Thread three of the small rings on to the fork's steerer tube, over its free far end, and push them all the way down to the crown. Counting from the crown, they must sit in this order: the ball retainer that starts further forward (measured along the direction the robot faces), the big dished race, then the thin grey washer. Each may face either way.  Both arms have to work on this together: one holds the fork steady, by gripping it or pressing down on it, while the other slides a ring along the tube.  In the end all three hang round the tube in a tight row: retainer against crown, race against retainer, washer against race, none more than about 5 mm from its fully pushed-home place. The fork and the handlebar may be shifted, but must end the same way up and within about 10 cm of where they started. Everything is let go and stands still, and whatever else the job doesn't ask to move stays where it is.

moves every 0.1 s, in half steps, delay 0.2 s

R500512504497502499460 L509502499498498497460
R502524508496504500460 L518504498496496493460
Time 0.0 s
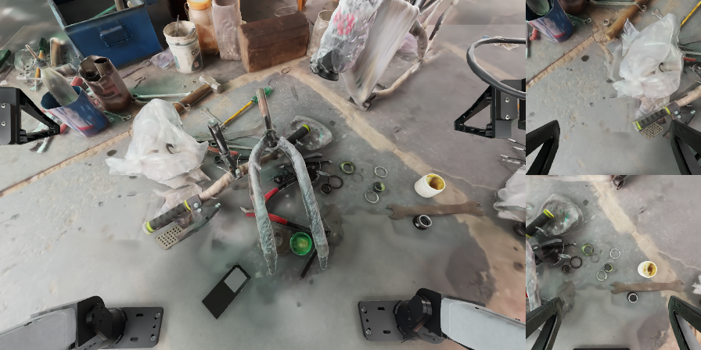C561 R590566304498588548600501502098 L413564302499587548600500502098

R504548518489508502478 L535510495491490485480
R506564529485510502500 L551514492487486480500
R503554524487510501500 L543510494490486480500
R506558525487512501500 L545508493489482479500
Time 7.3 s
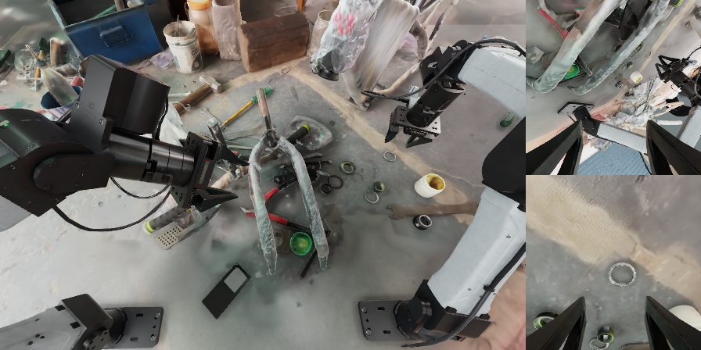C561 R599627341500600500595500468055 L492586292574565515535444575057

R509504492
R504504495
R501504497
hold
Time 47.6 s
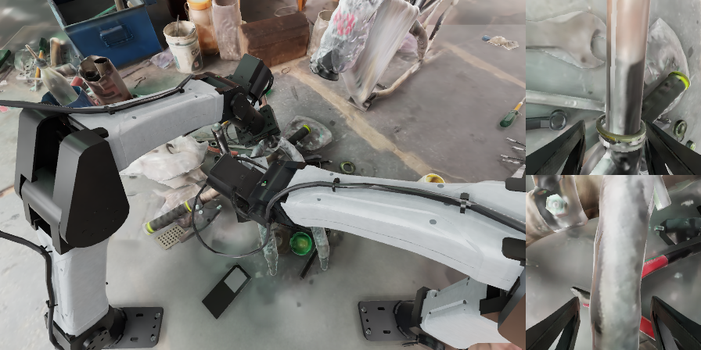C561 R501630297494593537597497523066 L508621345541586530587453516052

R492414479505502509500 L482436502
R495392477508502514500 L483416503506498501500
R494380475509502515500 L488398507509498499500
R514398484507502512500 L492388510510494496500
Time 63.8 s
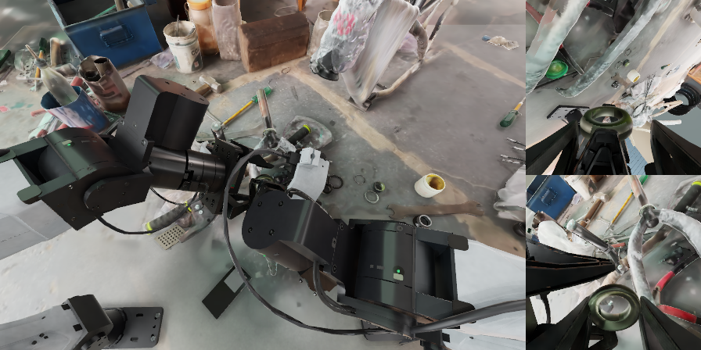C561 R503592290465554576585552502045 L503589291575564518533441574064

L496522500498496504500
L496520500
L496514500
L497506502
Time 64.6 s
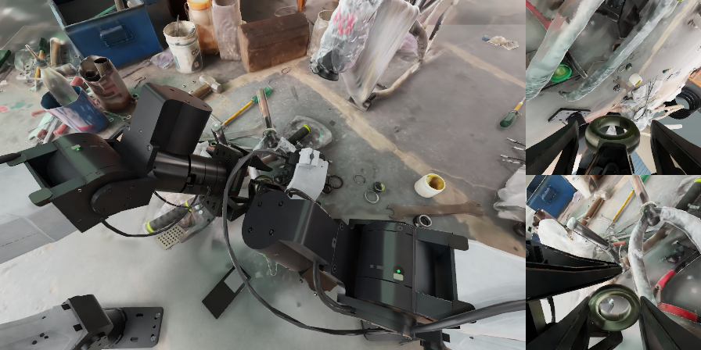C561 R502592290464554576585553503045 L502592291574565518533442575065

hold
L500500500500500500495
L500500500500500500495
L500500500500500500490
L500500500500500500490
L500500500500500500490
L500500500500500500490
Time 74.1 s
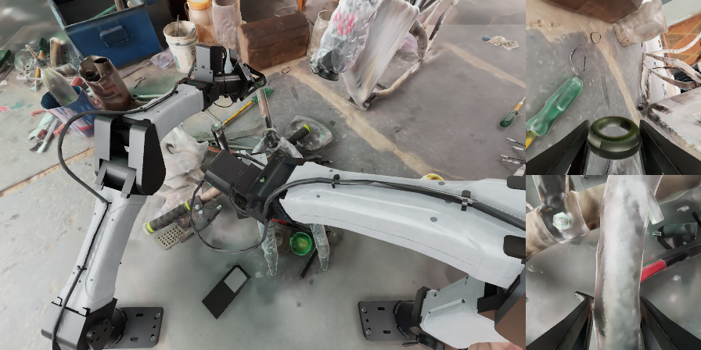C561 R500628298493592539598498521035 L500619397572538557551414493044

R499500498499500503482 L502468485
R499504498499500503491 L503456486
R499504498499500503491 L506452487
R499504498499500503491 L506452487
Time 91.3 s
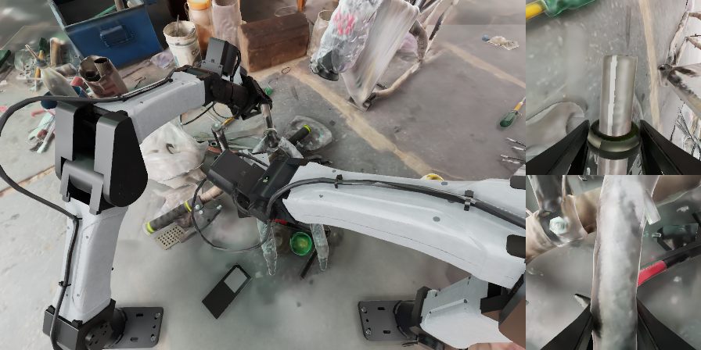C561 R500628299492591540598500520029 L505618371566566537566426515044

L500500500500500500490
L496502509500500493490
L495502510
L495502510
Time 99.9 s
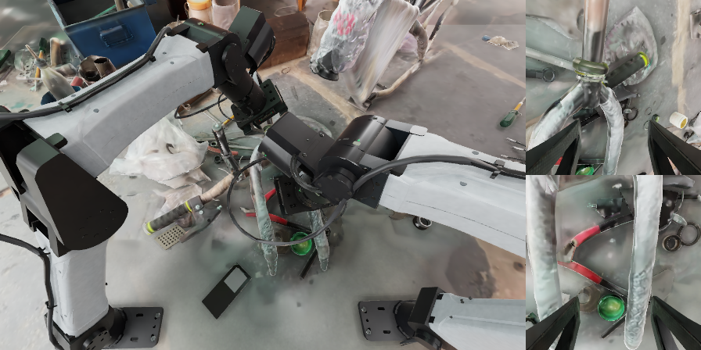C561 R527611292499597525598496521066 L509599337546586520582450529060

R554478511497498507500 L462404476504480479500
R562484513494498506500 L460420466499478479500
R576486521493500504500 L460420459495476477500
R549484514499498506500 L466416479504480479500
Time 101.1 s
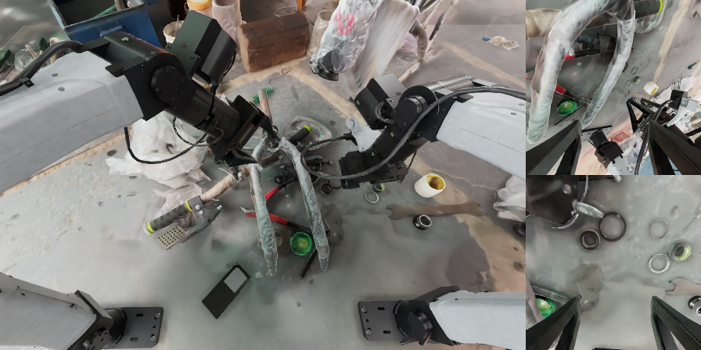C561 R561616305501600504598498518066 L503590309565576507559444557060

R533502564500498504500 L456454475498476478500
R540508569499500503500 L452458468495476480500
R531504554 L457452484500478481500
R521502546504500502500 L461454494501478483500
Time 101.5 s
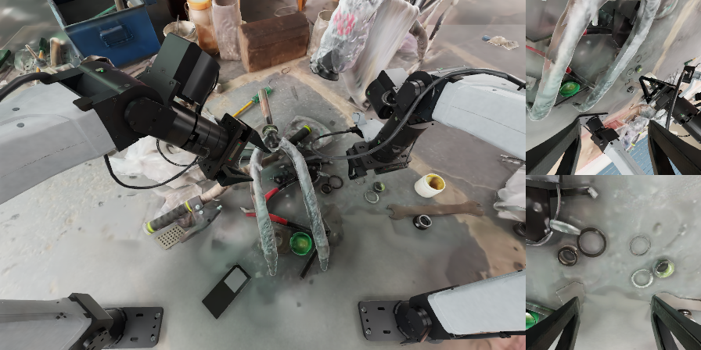C561 R567620312501600498598500520066 L500591300570571504552446566060

R515500543507500503500 L461458498504480483500
R515502543507502503500 L461460498503480486500
R512500539508504502500 L464458503506480487500
R511496540510504501500 L468458508509482488500
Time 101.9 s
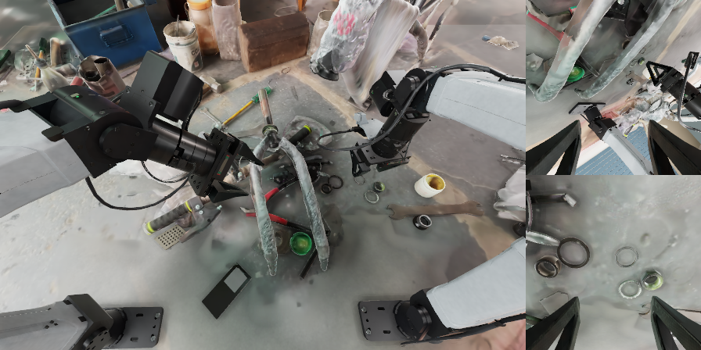C561 R571625315501600493598500521066 L497591293574567501546448572060

R507490538511504503500 L469460514510482489500
R506492536511504503500 L469460519511484491500
R503494536513504502500 L469460519514484492500
R502496534513504502500 L470460516514484492500
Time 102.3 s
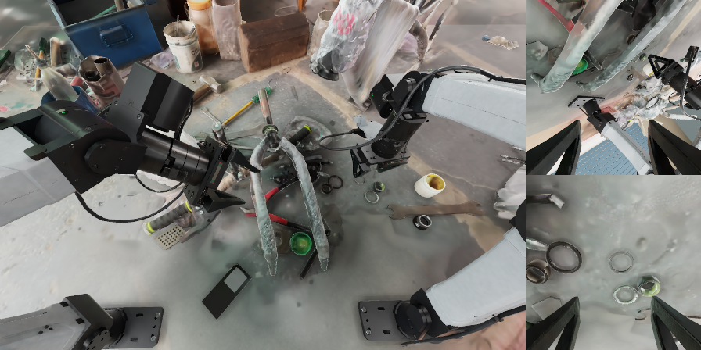C561 R572627316501600492598501522066 L496591291576565501543450575060

R503498531510506501500 L470460516513484490500
R503496524508506502500 L473460521514484492500
R503494524508506502500 L474462526515484493500
R502490522510506501500 L476462529516486495500
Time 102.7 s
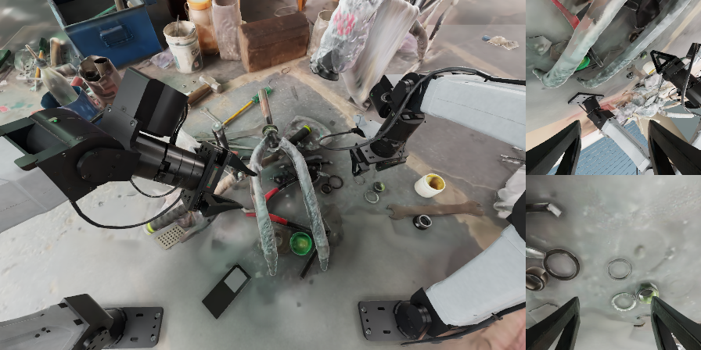C561 R572628317501600493598501522066 L495591289577564500541450576060

R502488522510506501500 L476460529517486494500
R501488521508506502500 L476460529517486494500
R503488520508506502500 L476460529518486496500
R502488518508504502500 L481468523515488498500
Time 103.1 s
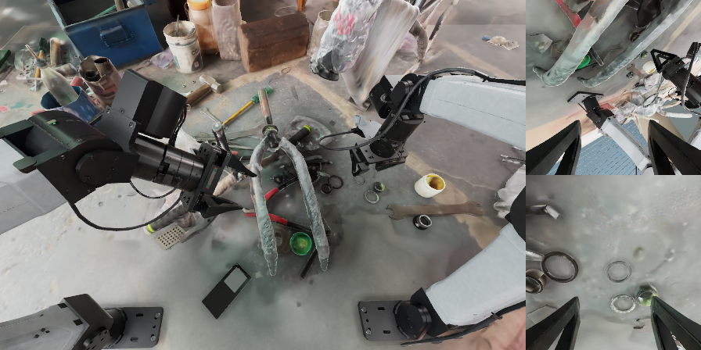C561 R573628318501600494598500522066 L494590290578562503538448576060

R501488516507504500500 L489482516510492501500
R498490513506502501500 L492492514506494501500
R499492510 L496494509
R498494504 L500492507
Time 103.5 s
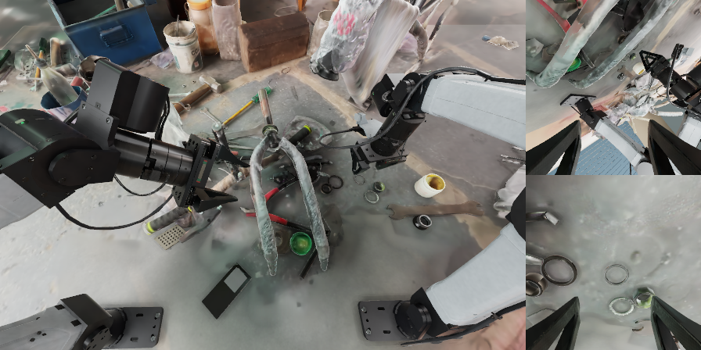C561 R573628320500600496598500521066 L492587292578562508535445576060

R499496503 L500492504
L501492502
L501492502
L501492502
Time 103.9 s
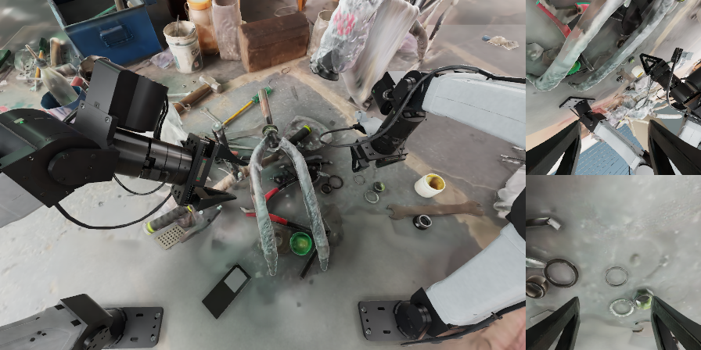C561 R573627320500600497598501520066 L492588292578562509535445576060

L501494502
hold
hold
hold
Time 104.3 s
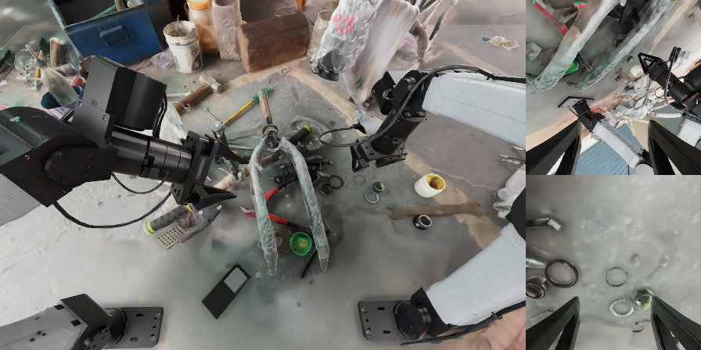C561 R573627320500600497598501520066 L492587292578562510535444575060

hold
R501504497500496500491
R502512496500492500491
R504528491500484500489
R507544481497474499493
R507544470492476498500
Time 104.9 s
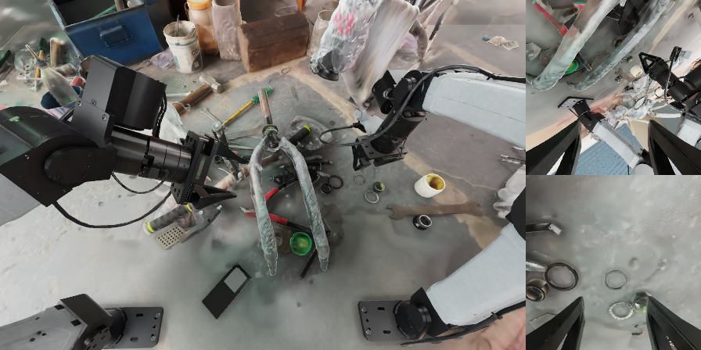C561 R573628323500600501598500522054 L492587292578562510535444575060

R506542468490478499500
R505542474492482498500
R505544471490484499500
R504542469490486499500
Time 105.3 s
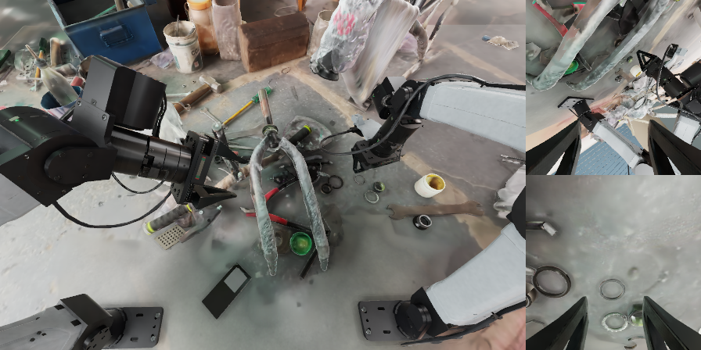C561 R574633322500600502595500531051 L492586292578562510535444575060

R504540472489490497500
R501542471487492498500
R502542473487492498500
R503546470487494498500
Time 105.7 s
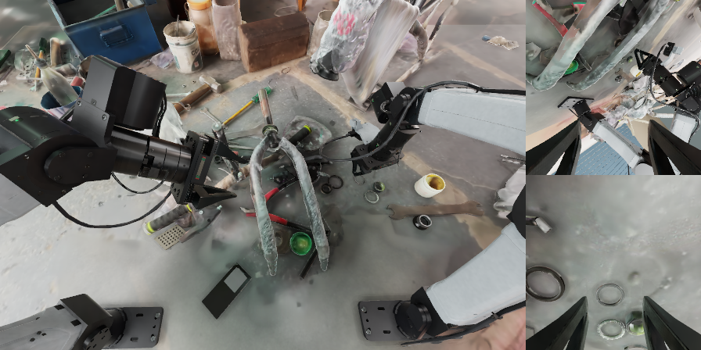C561 R574634322500600503594499534051 L492586292578562510535444575060

R502546468487494498500
R502542468487494498500
R502538468487496498500
R503534470487496498500
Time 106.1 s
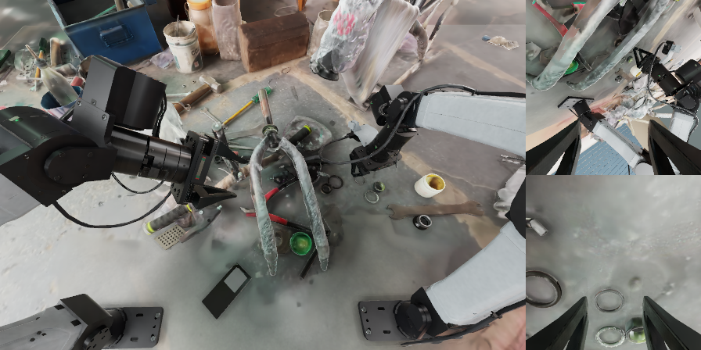C561 R574637322500600503594499535051 L492586292578562510535444575060

R503532470487496498500
R501532471487496498500
R501532471487496498500
R501526476489496497500
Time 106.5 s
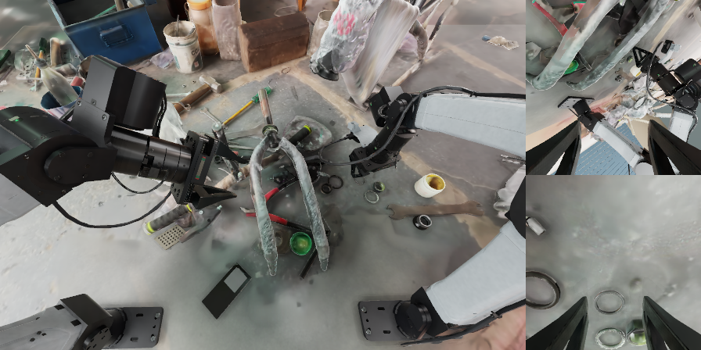C561 R574638321500600501594500535051 L492586292578562510535444575060

R502512487493496500500
R501504494
hold
hold
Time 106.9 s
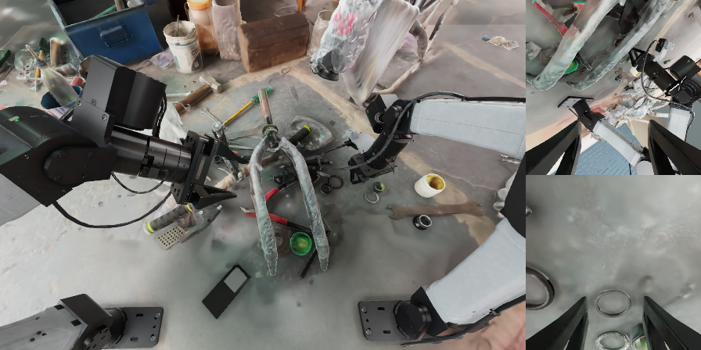C561 R574641319500600498593501536051 L492586292578562510535444575060

R501502497499500498495
R499502498500500500495
R499502498500502500493
R498502497498502501493
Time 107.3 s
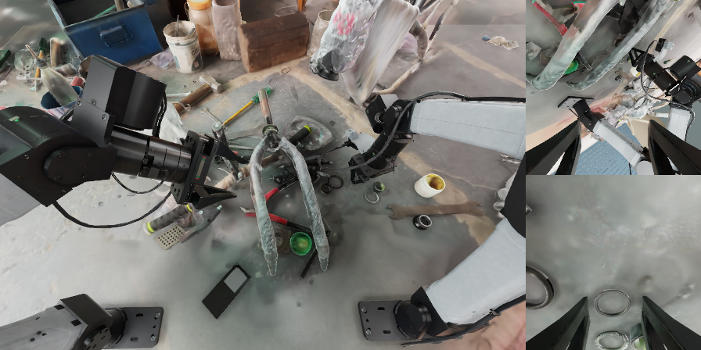C561 R575641319501600498593500537046 L492586292578562510535444575060

R498502497498502501493
R497502499498502501493
R497502499500502500493
R497502499500502500493
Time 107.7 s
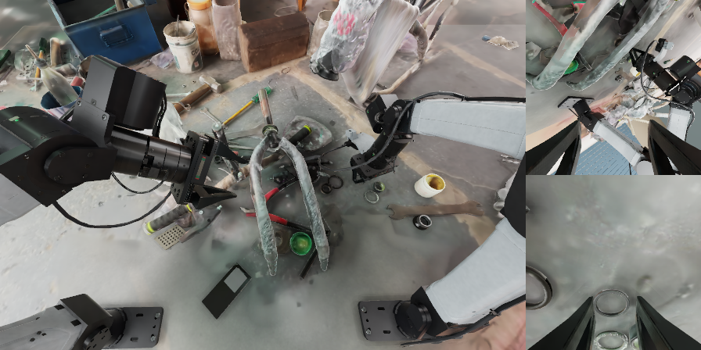C561 R575641319501600498593500537035 L492586292578562510535444575060

R499502498498500501493
R498502497498500501493
R497502499500500500495
R497502499500500500495
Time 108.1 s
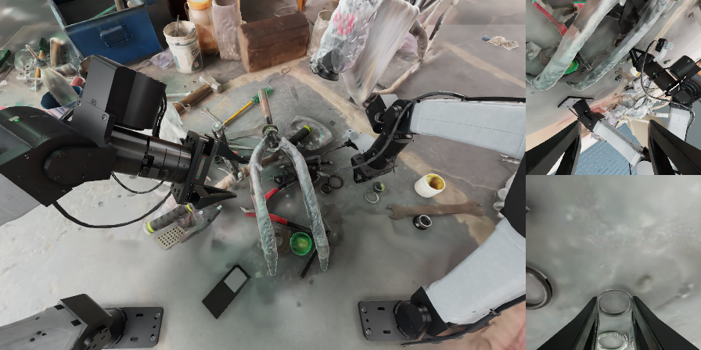C561 R575641319501600498593500537032 L492586292578562510535444575060

R499502498498500501506
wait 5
R497498499
R497494499
R498476501
R498456501
R490428504507504503500
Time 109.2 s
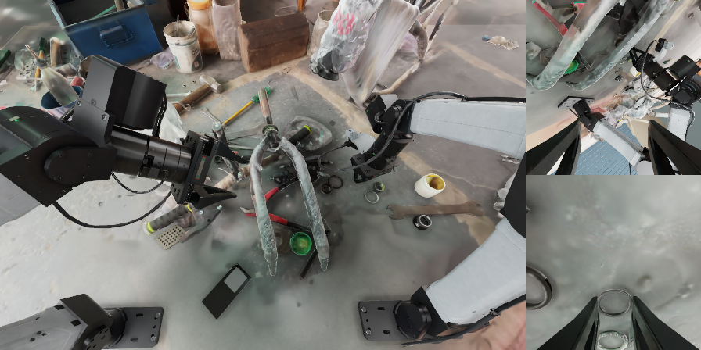C561 R575641317500600496593501537032 L492586292578561510535444575060

R484400517519506505500
R467380511531512512500
R452364506539516518500
R433368487544522525500
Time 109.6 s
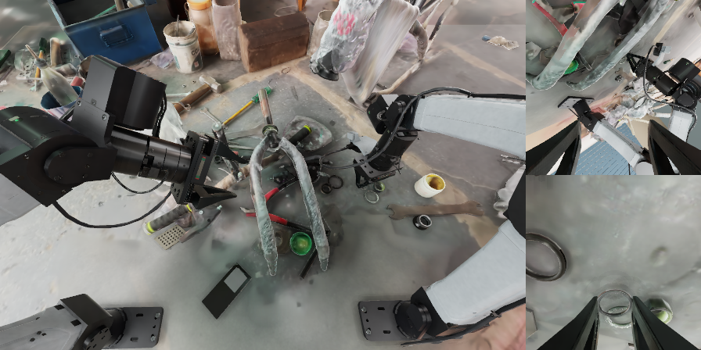C561 R572631313496600495594505533032 L492586292578561510535444575060

R423384463539526530500
R417400450536528532500
R413404455537530533500
R418416459533530534500
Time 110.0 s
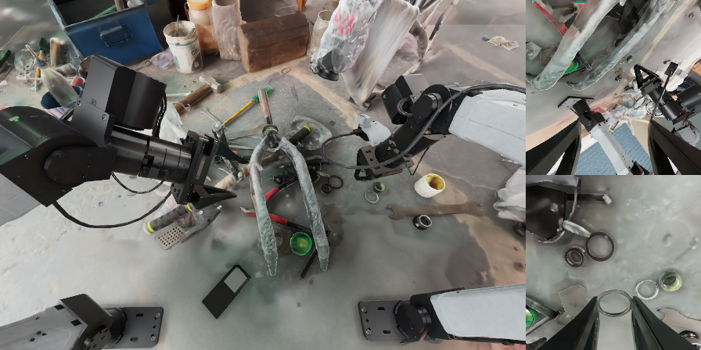C561 R562617308484598512596512526032 L492586292578561510535444575060

R423428463529532532500
R436442469524528527500
R435450472523528526500
R435452474525530525500
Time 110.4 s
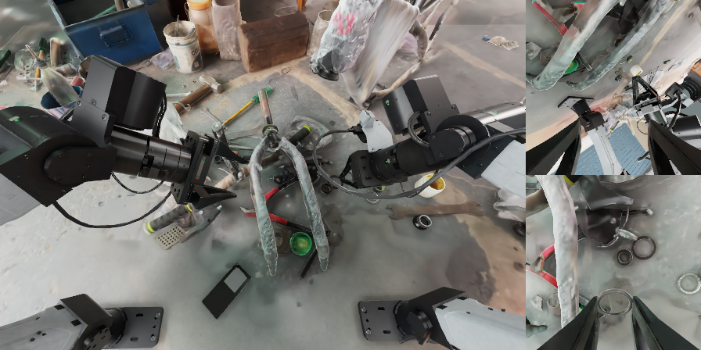C561 R546607301470591530595526518032 L492586292578561510535444575060

R440456476524530523500
R445456480524532523500
R446456481525534522500
R450456484525534522500
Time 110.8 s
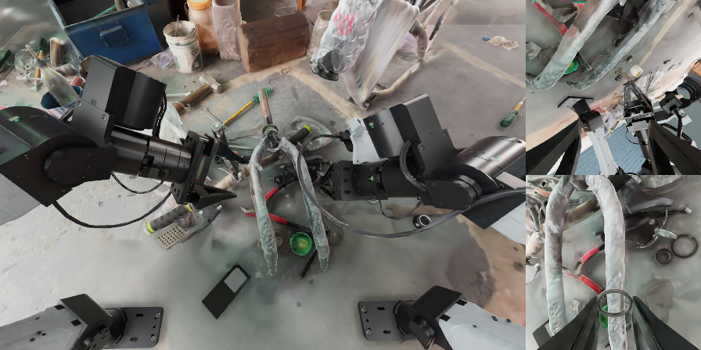C561 R534604296462584539593535515032 L492586292578561510535444575060

R451454486526536524500
R450452488526538524500
R457452491525536522500
R461452501524534520500
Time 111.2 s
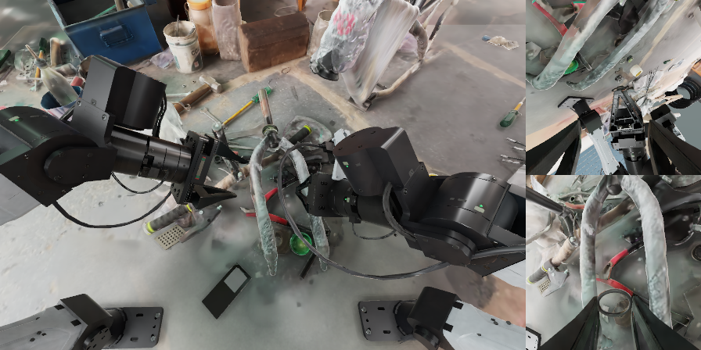C561 R520601290457576549589543511032 L492586292578561510535444575060

R465458508521532515500
R468460508519528512500
R477450512517524513500
R477434519519520516500
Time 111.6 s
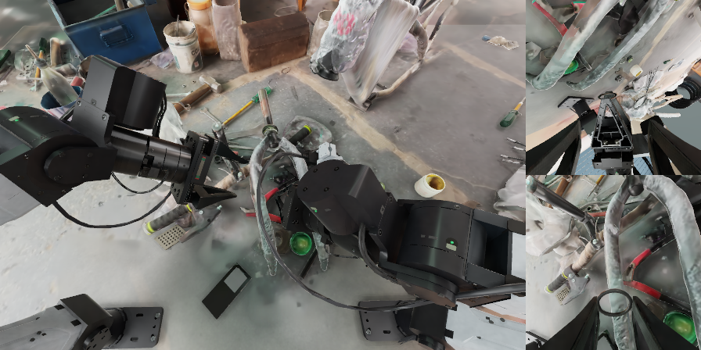C561 R512601287459572556588546506032 L492586292578561510535444575060

R473428521519516516500
R474432519517512516500
R477436516516510514500
R479436515516510514500
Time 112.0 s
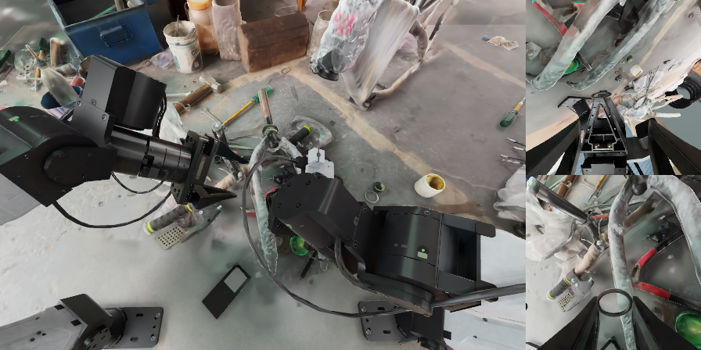C561 R508600287461570560588547503032 L492586292578561510535444575060

R481436514516508514500
R483438515515508512500
R481436514515508512500
R481438514515508512500
